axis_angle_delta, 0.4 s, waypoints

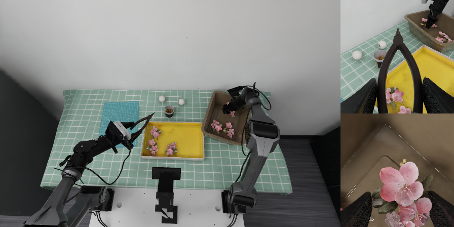R 462 -344 57, 23 11 -97, 38 -92 -2, 60. L 249 139 238, 63 -67 -39, -73 -69 1, 49. Camera -91 -25 926, 52 2 -86, 2 -100 -1

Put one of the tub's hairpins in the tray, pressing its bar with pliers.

right position: -1.2 3.0 5.0; rotation: 0.92 0.20 -0.33 5.9; gripper: 4.6
left position: 0.0 0.0 0.0; rotation: 0.69 -0.69 -0.20 0.1; gripper: 3.0
